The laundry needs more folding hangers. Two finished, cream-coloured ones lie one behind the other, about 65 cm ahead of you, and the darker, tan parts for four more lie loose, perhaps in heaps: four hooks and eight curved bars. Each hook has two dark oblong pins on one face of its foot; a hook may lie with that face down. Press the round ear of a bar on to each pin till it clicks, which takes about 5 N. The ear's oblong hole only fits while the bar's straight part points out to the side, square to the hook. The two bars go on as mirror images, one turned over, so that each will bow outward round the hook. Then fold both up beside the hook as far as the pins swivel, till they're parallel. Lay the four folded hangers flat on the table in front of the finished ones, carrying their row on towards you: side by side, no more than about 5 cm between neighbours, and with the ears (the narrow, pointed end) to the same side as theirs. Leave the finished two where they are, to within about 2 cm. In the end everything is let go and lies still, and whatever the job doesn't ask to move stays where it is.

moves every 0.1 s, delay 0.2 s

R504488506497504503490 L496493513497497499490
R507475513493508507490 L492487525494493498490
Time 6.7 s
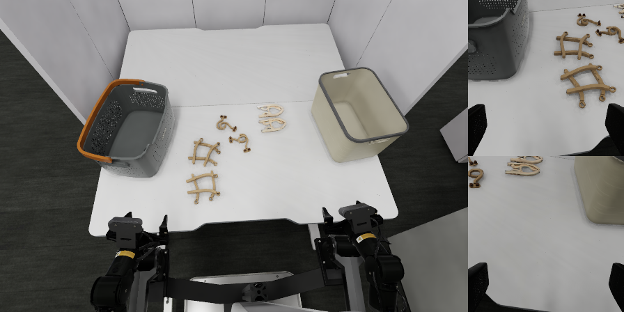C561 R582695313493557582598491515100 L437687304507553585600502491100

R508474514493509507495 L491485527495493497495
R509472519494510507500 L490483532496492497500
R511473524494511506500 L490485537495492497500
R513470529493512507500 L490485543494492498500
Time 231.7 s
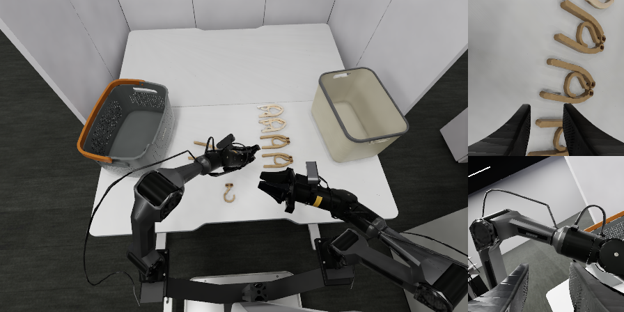C561 R517659320404488525517547587034 L516724372550578538574439529028

L469503530483483500500
L478501519488489500500
L477502517489489501500
L473502519488487502500
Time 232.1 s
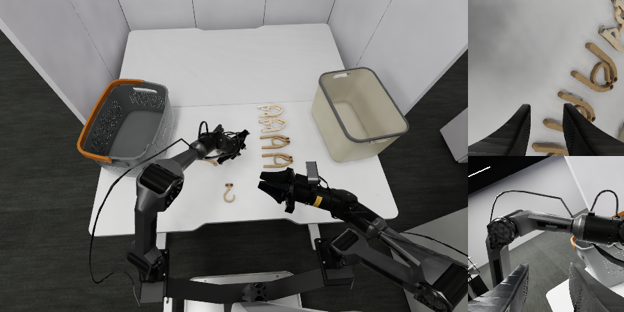C561 R517659320404488525517547587034 L507726383544584532565446554028

L479501515490489502500
L472502516490488503500
L468504517489487503500
L475502514491489502500
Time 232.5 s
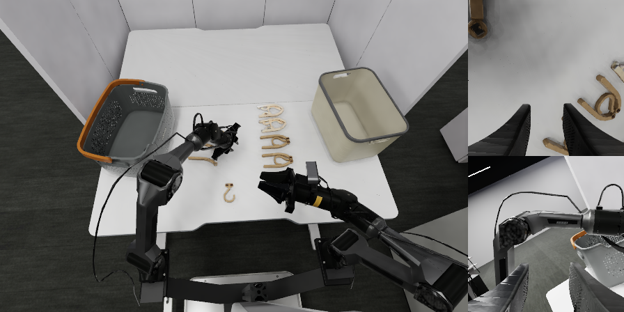C561 R517659320404488525517547587034 L499728388538588528557454568028

L470503514491487503500
L466504514490486504500
L473503511492489503500
L470504510491488503500
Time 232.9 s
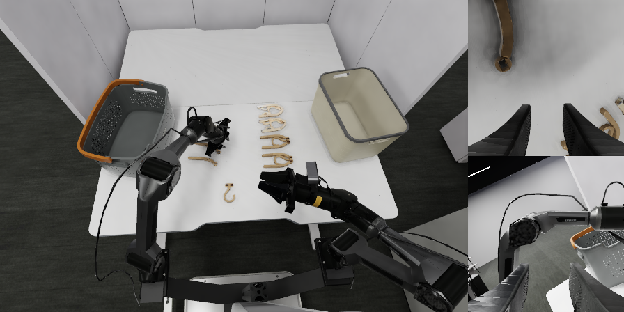C561 R517659320404488525517547587034 L490730393532592524548463580028

L471504509492488503500
L472503509492488503500
L480501506494491503500
L483501504495493503500
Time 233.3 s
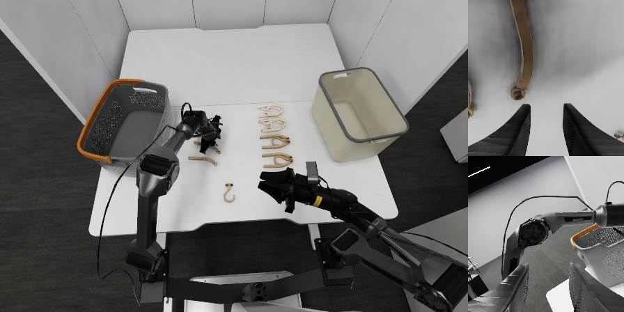C561 R517659320404488525517547587034 L481733396526595519537472589028

L484501503496494502500
L485501502496494502500
L486501502496495502500
L487500502497496502500
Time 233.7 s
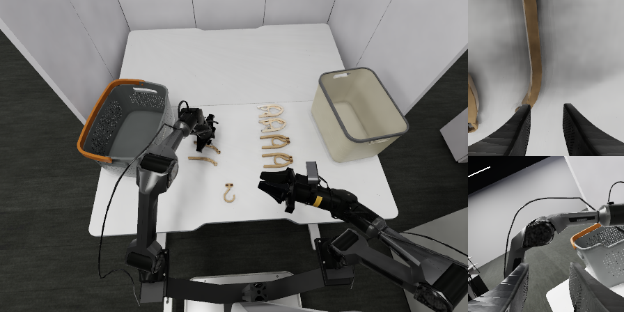C561 R517659320404488525517547587034 L476734398521596517530477593028

L489500502497496501500
L489499502497496501500
L490499502497496501500
L490499501497497501500
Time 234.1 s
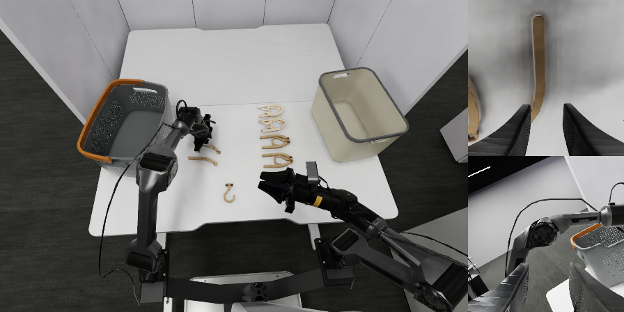C561 R517659320404488525517547587034 L472736399519597515525480595028

L493498500
L496496500
L497496500
L498495500
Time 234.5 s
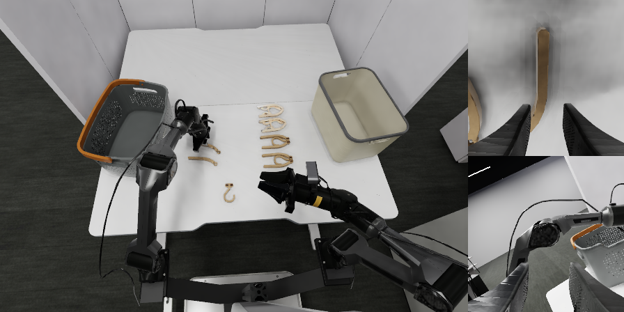C561 R517659320404488525517547587034 L470737399518597514522482596028

L498496499
L498496499
L498496499
L498497500
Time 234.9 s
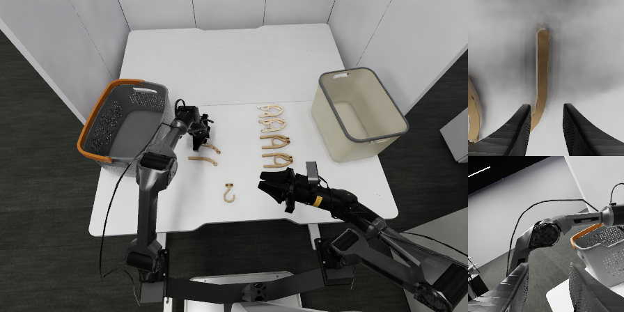C561 R517659320404488525517547587034 L470737399518597513522483596028

L499497500
L500498501
L500498501
hold
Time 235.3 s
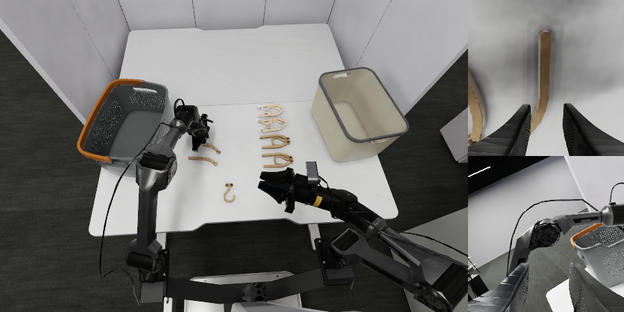C561 R517659320404488525517547587034 L470736399518598513522484596028

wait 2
L500511501500501500500
L499524503500503500500
L500530503
L501533502
L502525500
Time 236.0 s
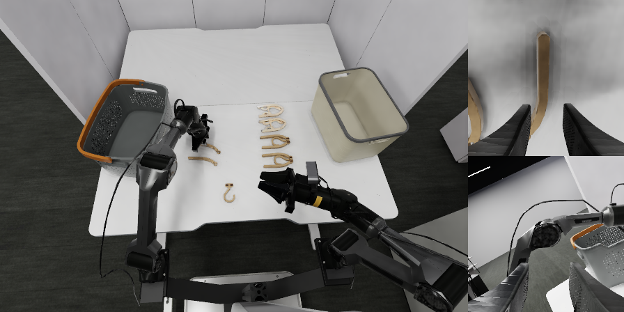C561 R517659320404488525517547587034 L469738400517598513523483596028

L502517500
L503511500
L503508500
L503507499
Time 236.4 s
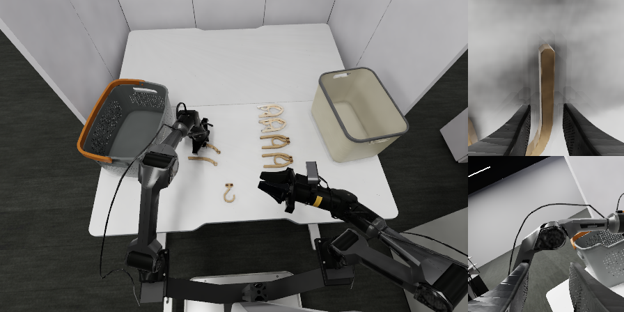C561 R517659320404488525517547587034 L469745400517598512525484596028

L503507499
L503506499
L503506499
L502505499500500499472
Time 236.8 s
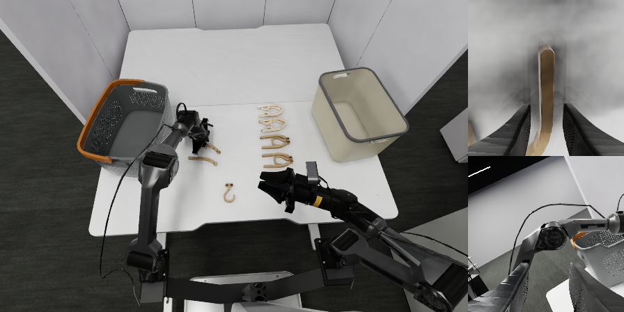C561 R517659320404488525517547587034 L469745400517598512525484596028

L501504499500500499472
L501502499500500499486
L500502499500500500491
L500502498500500500491
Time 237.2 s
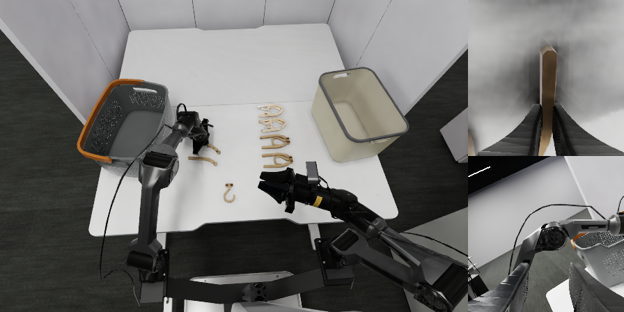C561 R517659320404488525517547587034 L469746400518598513525483595010

L500502499499500500491
L500502499
L500502499
L500486499
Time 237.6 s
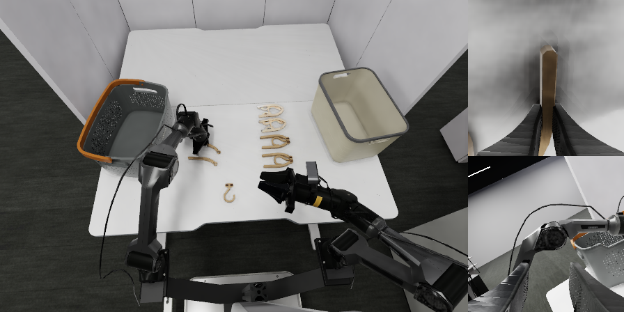C561 R517659320404488525517547587034 L469746401518598513525483595010

L500471499500501500491
L500463502505507502491
L501456507511513504491
L501457512516517506491
L501464511518520507491
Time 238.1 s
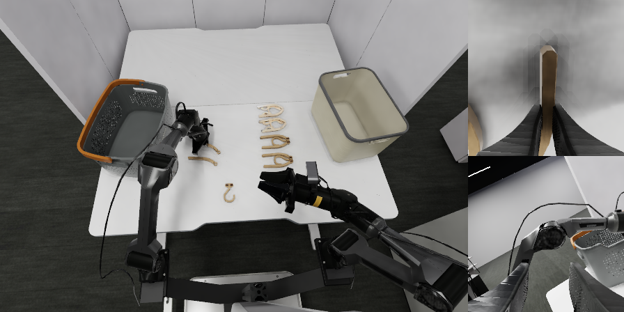C561 R517659320404488525517547587034 L469742399518598512527484595010

L503470511518521508491
L504472511518521508491
L504471511518521509491
L505470511518521509491
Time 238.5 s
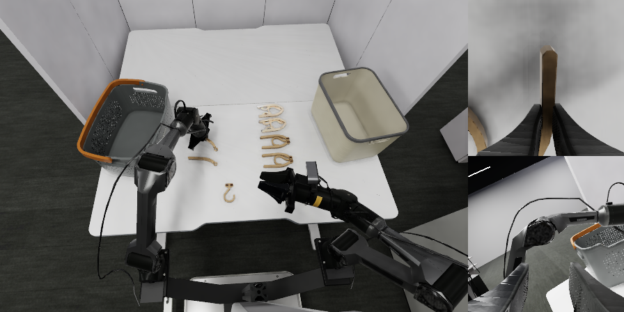C561 R517659320404488525517547587034 L469734402515596522547473584010

L505469511518521509491
L506469510518520509491
L506468509518520509491
L507468509518521509491
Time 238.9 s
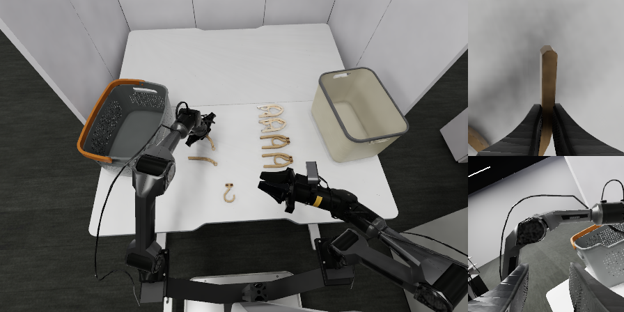C561 R517659320404488525517547587034 L470730404513594533567467567010

L508467508518521510491
L508466508518521510491
L509466507518520510491
L509466506518520510491
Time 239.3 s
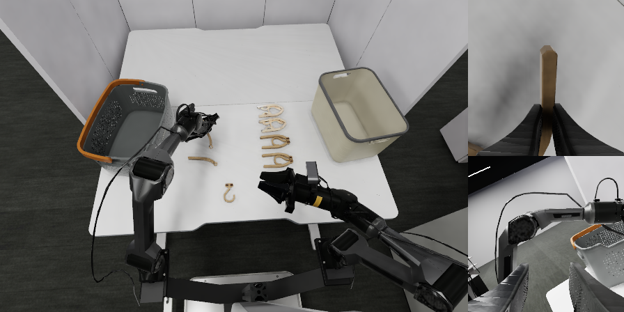C561 R517659320404488525517547587034 L471725405512589543582466546010

L510465505518520510491
L510465505518520511491
L511464504518520511491
L512464503518520511491
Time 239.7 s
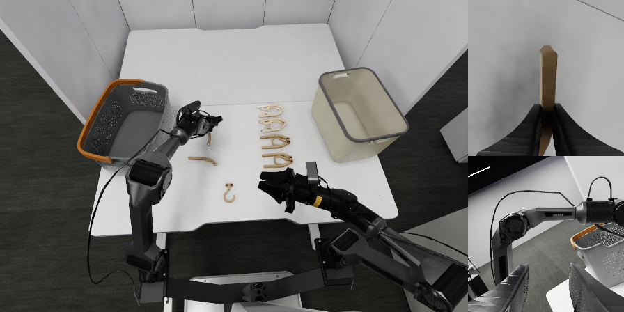C561 R517659320404488525517547587034 L473719405513584553593471523010

L512464502519520511491
L513464501519520511491
L513464501519520511491
L514464500519520511491
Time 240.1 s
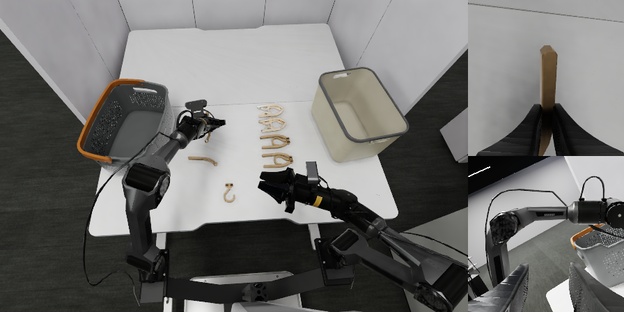C561 R517659320404488525517547587034 L476713405516578561598481499010

L515463498519519511491
L515463497519519511491
L515463496519519511491
L516463495519519511491
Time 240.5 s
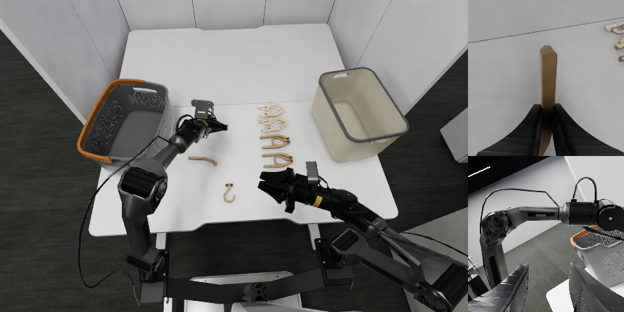C561 R517659320404488525517547587034 L479708404520571568597495476010

L516463494519518511491
L517463492520518511491
L517464491520518511491
L517464490520518511491
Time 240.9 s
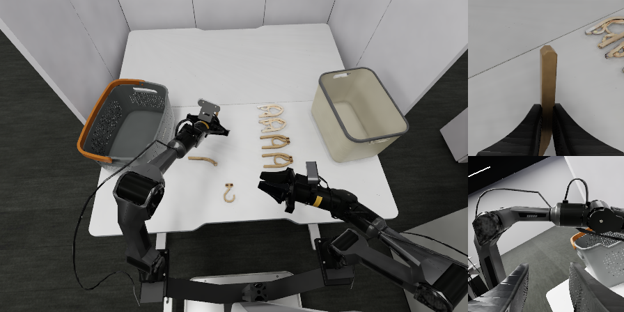C561 R517659320404488525517547587034 L483702402526563573590512458010

L517464489520518511491
L517464488521518511491
L518464486521518511491
L518464485521518510491
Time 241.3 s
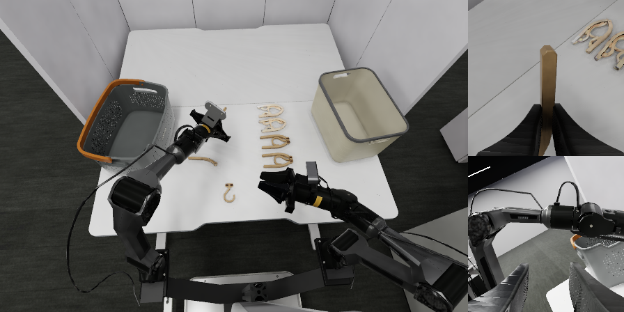C561 R517659320404488525517547587034 L487696398532555577578532445010

L518465483520517510491
L518465482521517510491
L517467482520516509491
L516469483518515508491
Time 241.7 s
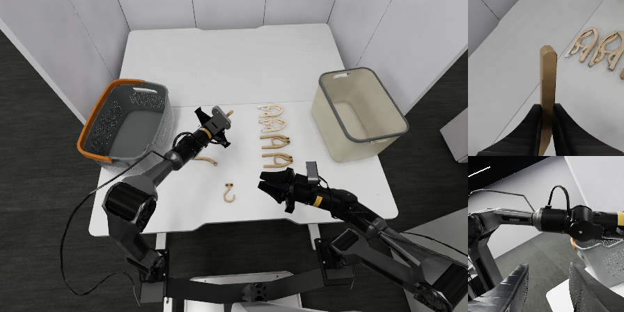C561 R517659320404488525517547587034 L491691394540546579561551439010

L514471485516512506491
L511476490512508503491
L509477491510507502491
L508478491509506501491
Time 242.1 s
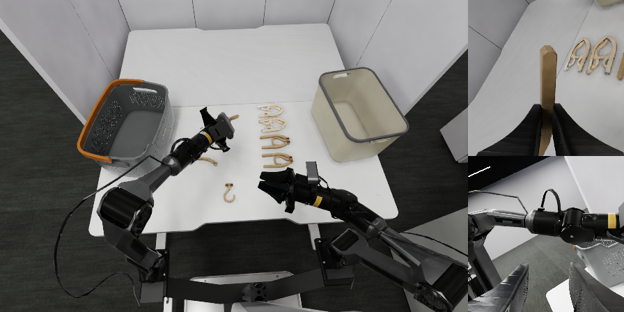C561 R517659320404488525517547587034 L495687389547540579545566440010

L508477491509506500491
L509478490510506501491
L509478490510506501491
L509478490510506501491
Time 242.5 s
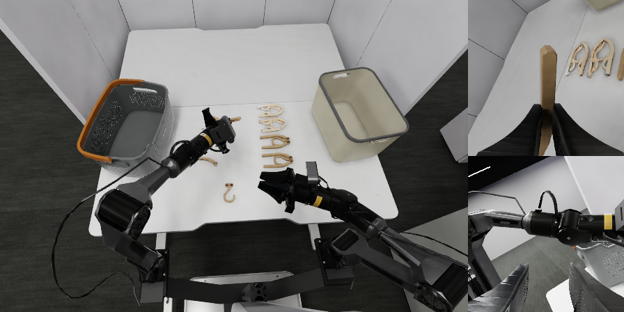C561 R517659320404488525517547587034 L496685387550537578539571442010

L507479493507505499491
L506480495505503498491
L505481496504502497491
L504482497504501498491
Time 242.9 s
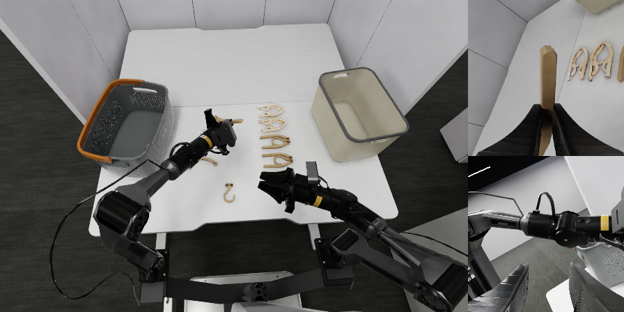C561 R517659320404488525517547587034 L498684385552535578534575444010

L504482497504501497491
L503482498504501497491
L503485498503501497491
L502489499502501498491
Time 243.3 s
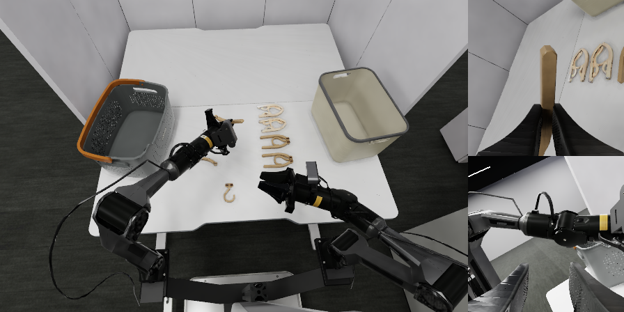C561 R517659320404488525517547587034 L498683385553534578533576444010

L502493500
L502496500
L501498500
hold
